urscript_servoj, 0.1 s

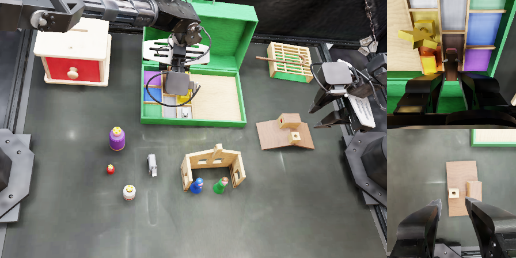R joints -20 -31 46 8 55 -24, 67 -221 151, 0 34 -94, 100 1 0, 32. L joints 28 26 0 12 59 116, 265 68 44, 18 -2 -98, 4 100 -1, 18. Camera -260 191 700, 46 -21 -86, -10 -98 19
servoj([-0.3404, -0.5440, 0.8091, 0.1334, 0.9607, -0.4199]) # right
rq_move(102) # right
servoj([0.4950, 0.4567, -0.0024, 0.2064, 1.0298, 2.0193]) # left
rq_move(170) # left

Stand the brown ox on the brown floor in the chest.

rq_move(103) # right
servoj([0.4896, 0.4660, 0.0074, 0.2086, 1.0301, 2.0063]) # left
rq_move(242) # left
